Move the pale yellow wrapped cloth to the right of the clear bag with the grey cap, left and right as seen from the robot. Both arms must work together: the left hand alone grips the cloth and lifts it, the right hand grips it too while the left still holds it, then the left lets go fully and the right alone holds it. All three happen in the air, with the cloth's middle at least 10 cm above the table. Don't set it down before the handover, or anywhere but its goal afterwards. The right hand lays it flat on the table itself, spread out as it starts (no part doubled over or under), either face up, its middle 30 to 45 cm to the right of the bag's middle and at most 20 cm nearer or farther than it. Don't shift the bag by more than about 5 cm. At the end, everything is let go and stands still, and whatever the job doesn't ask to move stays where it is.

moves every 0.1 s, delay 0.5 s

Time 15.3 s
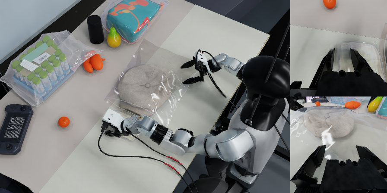C555 R538779477410543493495505600082e612757449 L461783414435570530540497592042e527750380

L496491504
L497492504
L497492504
L496492504
L496492504
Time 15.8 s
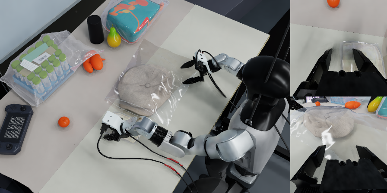C555 R538779477410543493495505600082e612757449 L461782411436570530540498592050e526750379

L497492504
L496492504502500502500
L496492504502500502500
L496492504
L496491505502500503500
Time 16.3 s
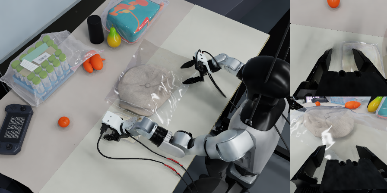C555 R538779477410543493495505600082e612757449 L461783411436571530540498592050e526750379

L496490505502501503500
L496490505502501503500
L496490505502501503500
L496490505502500503500
L496490505502500503500
L496492504502500503500
L497493504502500502500
L497493504502500502500
L497493504
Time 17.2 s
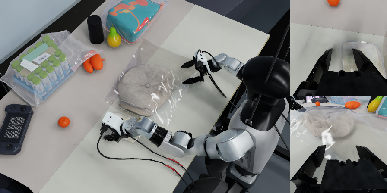C555 R538779477410543493495505600082e612757449 L461782411436571530540498592050e526750379

L497493504
L497494504
L497494504
L497494504
L497493504
L497493504
L498495503
L499496503
L498496503
L498497500502501503500
L497498497503501504500
L497497497503500504500
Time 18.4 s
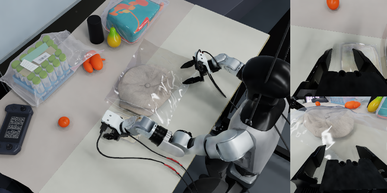C555 R538779477410543493495505600082e612757449 L461781412435570531540497591050e526750379

L497498499502500503500
L498502501
L499506501
L500507501
L500508501
L500508501
L501510501
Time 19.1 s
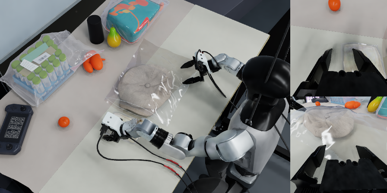C555 R538779477410543493495505600082e612757449 L460782410433567532541497591050e527752377

L503512500
L500500500500500500500
L500500500
hold
hold
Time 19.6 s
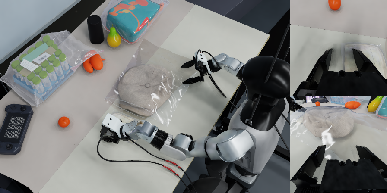C555 R538779477410543493495505600082e612757449 L459784411432565533540496591050e527752377

L500501500500500500460
L500501500500500500460
L500501499500499500464
L501502499500500500483
L500501499500500500492
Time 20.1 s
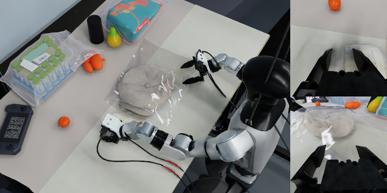C555 R538779477410543493495505600082e612757449 L459784411432565533540496591050e527752377

L500500500500500501492
L500500499500500501492
hold
hold
hold
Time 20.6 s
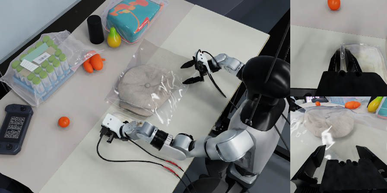C555 R538779477410543493495505600082e612757449 L459784411432565534541495591009e527752377

hold
R501495498500499501494 L502489502502501504492
R502490497500498501494 L505478504504503508492
R503484495499497502500 L508465506506506512492
R504480494499496502500 L510457508507507515492
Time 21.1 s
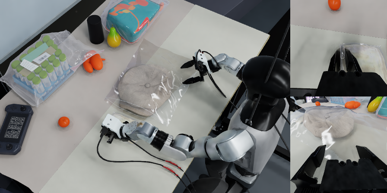C555 R538779477410543493495505600082e612757449 L459784411432565534541496591009e528753376

R503483494499497502500 L509461509507507513492
R503483494499497503500 L510461509507507514492
R504482494499497503500 L511460508507508514492
R504483496500497502500 L510465506506507513492
R504481495500496502500 L512464506507509513492
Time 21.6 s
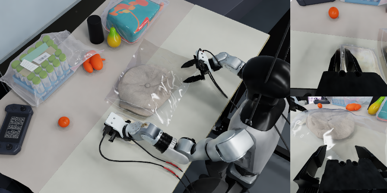C555 R539775476410542490492506599076e614756449 L461776411426555540545496589009e530756374

R504479494499496503500 L514462505508511515492
R505475492499496504500 L517459504508514517492
R505474492499495504500 L519460504508516517492
R506475492499495503500 L520463503507518515492
R506475493499495503500 L520465501507518514492
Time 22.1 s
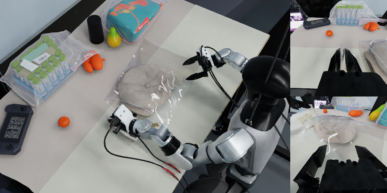C555 R540768473409539485486506599076e616754450 L466761415423536552556498583009e533759370

R504474491499495503500 L519467499507518514492
R504474491499495504500 L520470498507518514492
R504474490499495504500 L520472498506518513492
R504475490499495504500 L521473498506519513492
R502475488499495503500 L522476500506519512492
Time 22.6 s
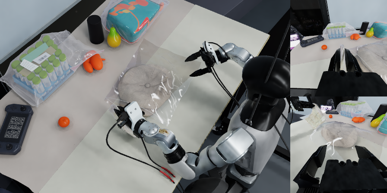C555 R542758470409535478479506598076e617752452 L473745416433513573574505567009e534760362

R502476487499495503500 L522480500506519511492
R501477486499495504500 L523483501506519509492
R501479485499495504500 L524485502506520509492
R500480484499495504500 L525487504505520508492
R499481483499495503500 L525489505505520508492
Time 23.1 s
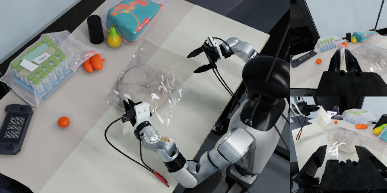C555 R544747466409530471471505596076e618750454 L483734418457496590589516543009e534759356

R497482482499495503500 L527491508505521507492
R496484481499495503500 L527493509505521506492
R495486480499495503500 L528494510505522506492
R495487480499495503500 L529496510505522505492
R495488480499495503500 L529497510504521505492
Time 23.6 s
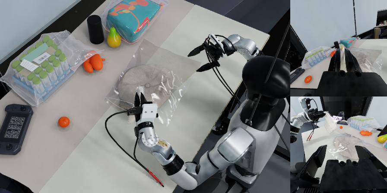C555 R543738459410525463463504593076e616748456 L495728421489486598595526514009e533758355

R495489481498495503500 L527497509504520505492
R497493487498497502500 L517497506503514503492
R497495489499498501500 L514497505503511502492
R497495490499498501500 L513497504503510502492
R497494490 L513496504503510502492
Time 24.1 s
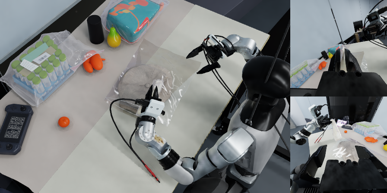C555 R541731449413520456455502589076e612748457 L509726426524480595592535484009e531757359

R497495492499498501500 L510497503503509501492
R498497495 L506497502502506501492
R498497496 L504497501502505500492
R498498495499499500500 L504497501502505501492
R498497495499498500500 L505496501503505500492
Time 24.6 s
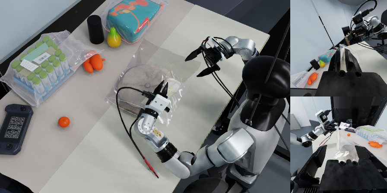C555 R540728444414517451451501587076e608748457 L517726429544480587585541467009e529756364

R498497495 L506496502503505501492
R498498496499498500500 L505497501503504500492e496496499
R498500497 L502497500502502500492e496496497
L499496499
L497496499
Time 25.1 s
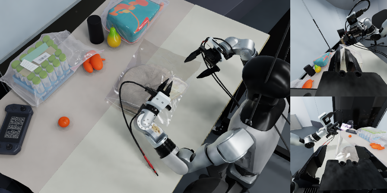C555 R539726441415516450449501586076e606748457 L521726431553480582580543459009e528755366

L496496499
L496496499
L496496499
L497496498
L496496498
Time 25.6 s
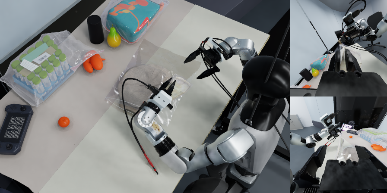C555 R539726440416516449448500585076e605748457 L523726431557480580578544456009e527755366

L496496498
L496496498
L496496498
L496496499
L496496499
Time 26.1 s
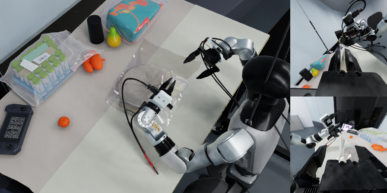C555 R538726440416515448448501585076e605748457 L523726431557480580578544456009e527755366

L496496498
L497496498
L497496498
L497496498
L497496498
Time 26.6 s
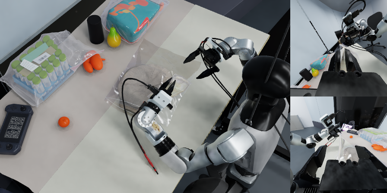C555 R538726440416515448448501585076e605748457 L523726431557480580578544456009e527755366

L497496498
L497496499
L496497499
L496497499
L497497499
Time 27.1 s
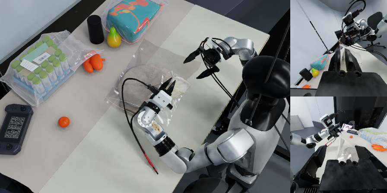C555 R538726440416515448448501585076e605748457 L523726431557480580578544456009e527755366

L497497498
L497497498
L497496498
L497497499
L497497499
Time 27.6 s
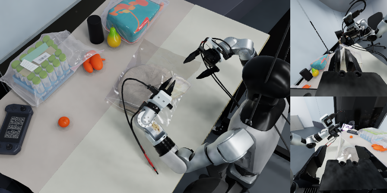C555 R538726440416515448448501585076e605748457 L523726431557479580578544456009e527755366

L497497499
L497497499
L498497499
L498497499
L499497499
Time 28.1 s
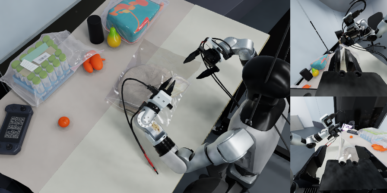C555 R538726440416515448448501585076e605748457 L523726431557479580578544456009e527755366

L499498499
L499498499
hold
hold
hold
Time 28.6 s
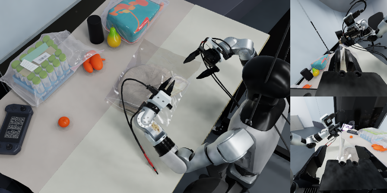C555 R538726440416515448448501585076e605748457 L523725431556479580579544457009e527755366

hold
hold
hold
hold
hold
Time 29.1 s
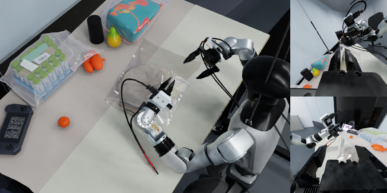C555 R538726440416515448448501585076e605748457 L522725431556478580579544457009e527755366

hold
hold
hold
hold
hold
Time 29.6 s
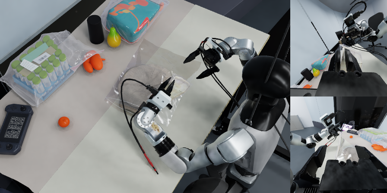C555 R538726440416515448448501585076e605748457 L522725431556478580579544457009e527755366

hold
hold
hold
hold
hold
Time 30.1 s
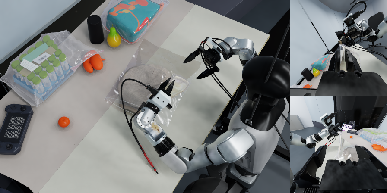C555 R538726440416515448448501585076e605748457 L522725431556478580579544457009e527754366

hold
hold
hold
hold
hold
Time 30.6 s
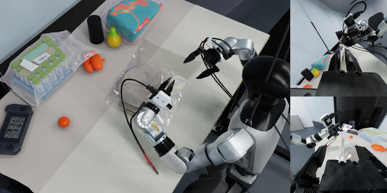C555 R538726440416515448448501585076e605748457 L522725431556478580579544457009e527754366

hold
hold
hold
hold
hold
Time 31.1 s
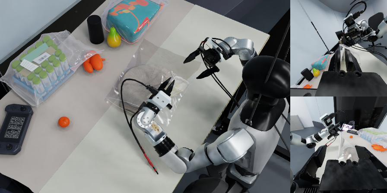C555 R538726440416515448448501585076e605748457 L522725431556478580579544457009e527754366

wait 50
R490504496
R483508493
R479510493
R483510495
R486507495
R488504494
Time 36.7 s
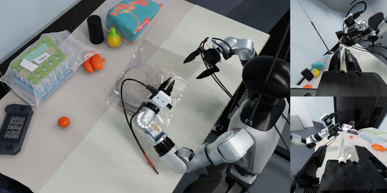C555 R538726439416515447447501585076e604748457 L522725431556478580579544457009e527754366

R490502495
R491502496
R492502496
R492502496
R492502496
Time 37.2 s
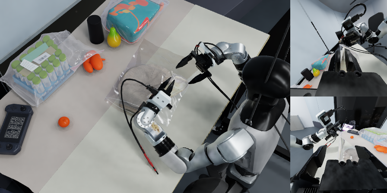C555 R531729436416515447447502585076e600749455 L522725431556478580579544457009e527754366

R494501497
R497500498500501500460
R499500500500501500460
R500500499500500500460
R500499499500500501460
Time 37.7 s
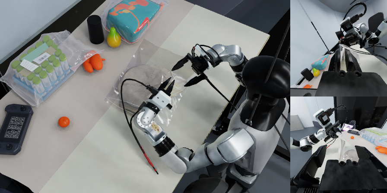C555 R527730434416515448447502585076e597750455 L522725431556478580579544457009e527754366

R500499499500500501468
R501499499500500501485
R501500499501500500490
R501500499501500500490
R501500500500500500490
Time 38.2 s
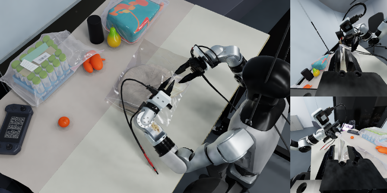C555 R526730434416515448448502585015e596750454 L522725431556478580579544457009e527754366

hold
hold
hold
hold
L500500500500500500514
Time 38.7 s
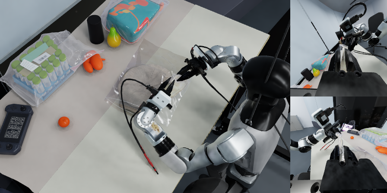C555 R526730434416515448448502585011e596750454 L522725431556478580579544457009e527754366

L500500500500500500514
L500500500500500500511
hold
hold
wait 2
R501500511499505499490 L492503489500497500500
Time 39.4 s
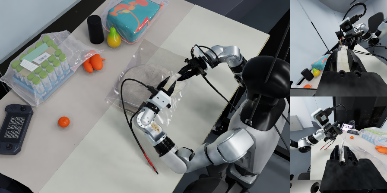C555 R526730434416515449448502586011e596750454 L522725431556478580579544457022e527754366

R503501523498511498490 L484506478500494500500
R504501532497515498490 L479509469499490499523
R504500533496516498490 L479508466498488498523
R504500530496515498490 L481506468498488498513
R505500534495517498490 L482505470497486496539
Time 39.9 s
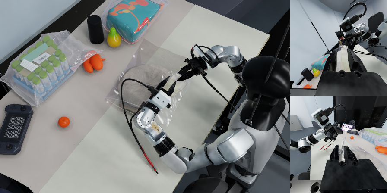C555 R526730435415515449449502586011e597750454 L522725430555478581579544458022e528755364

R506501538495519497490 L482506470495484494537e513498464
R504501529496514498490 L488504478496487495523e510496471
R504502529496514497490 L489503479496487495505
R504502535495517497490 L487504476496485494500
R503502529496514498490 L488504479496488495500
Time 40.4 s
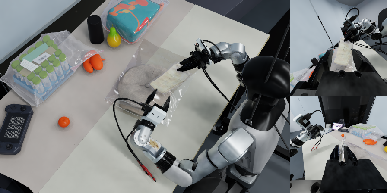C555 R528731449406517471472508596010e599751454 L512730417539481590587540471059e531756353

R504501530495514498490 L490502482497490497500
R504502535495517497490e501495504 L490503483497490497500
R503502530496514497490e503495505 L492504486497492497500
R503502528496514498490 L495500492498495498500
R504500533495516498490 L498499496
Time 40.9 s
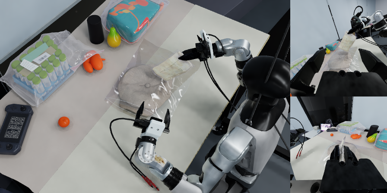C555 R530731463402519493496514599010e600750455 L506733407517487598594530487081e536755342

R503500528496513498490 L499501497
R504503531496514497490 L499502498
R505504536496518497490 L499502498
R504502529497515498490 L499502498
R504502530496515497490e500492506 L499502498
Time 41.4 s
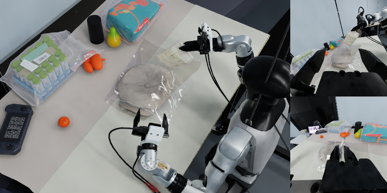C555 R532732477404523515519519596010e599749456 L504733403508489599596527495081e539754338

R505502535496517496490e500489507 L499502497
R502501525496512498490 L499502498
R501502526496513498490 L499502498
R503502533496516497490 L499502497
R502501528497513498490 L499502497
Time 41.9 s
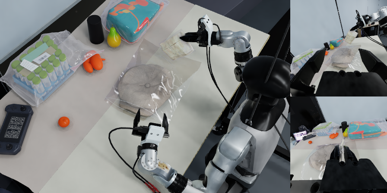C555 R535733491411528536543522588010e596746457 L504733403508489599596527495081e539754338

R505504529496515497490 L499502498
R508505533496518497490 L499502498
R505502526497514498490 L499502497
R508507526496514499490 L499502497
R511507529495517500490e496493502 L499502498
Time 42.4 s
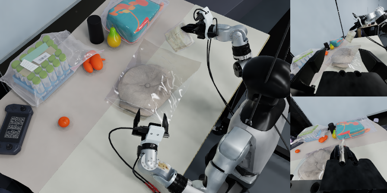C555 R537734505422534553562526574010e594743459 L504733403508489599596527495081e539754338

R517511532494521502490 L499502498
R520514530494522503490 L499502498
R523516525494520505490 L499502498
R527520524493520505490 L499502498
R520513516495514504490 L499502498
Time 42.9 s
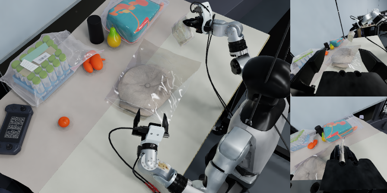C555 R542737518438540568578529555010e592740459 L504733403508489599596527495081e539754338

R521514512495511504490 L499501498
R524518509494509504490
R528522510493509505490
R517514505495505504490
R518520502493504503490
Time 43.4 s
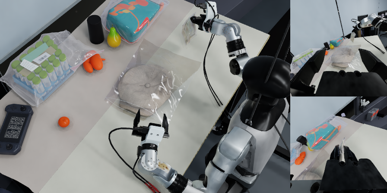C555 R553745529458545579589539525010e591741459 L504733402508490599596527495081e539754338

R522518502494503505490
R527521504493504506490
R519512503495502505490
R518513502495502505490
R523516501494501506490
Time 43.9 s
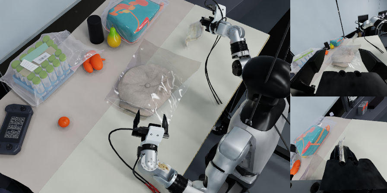C555 R564754532465550579588546510010e595743458 L504734402507490599596527496081e539754338

R528521502493502506490
R518514501495501505490
R518515501495501505490
R523517502494501506490
R530521503493502506490
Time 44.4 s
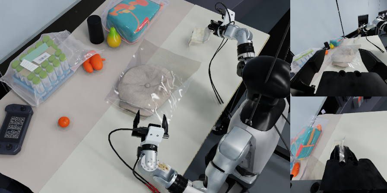C555 R576764533466556575585553499010e600745458 L504734402507490599596527496081e539754338

R519516501495501505490
R517515501495501505490
R520515502495501505490
R517511502496501502522
R507509499497500499522
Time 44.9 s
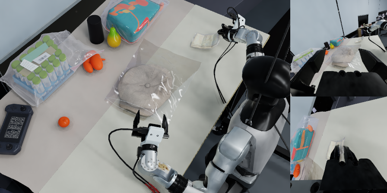C555 R588772534463561570579560489010e608745459 L504734402507490599596527496081e539754338

R500501500500499499517
R500498501
R501497502
R501496502
R501497501
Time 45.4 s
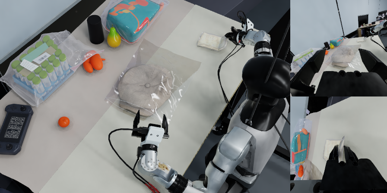C555 R595779533461564566575564483028e613741461 L504734402507490599596527496081e539754338

R506489493502500499500
R511481484503500500500
R513467479510498502529
R513458480515497502529
R512460481516496502517
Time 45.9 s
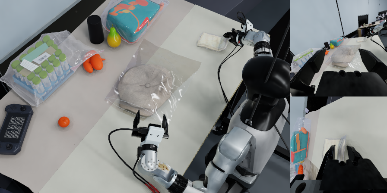C555 R595779533461564566575564483031e613742460 L504734402507490599596527496081e539754338

R507470488512497501500
R503474492510497500522
R500477494508497500522
R501478494508497500513
R500482495507497499500
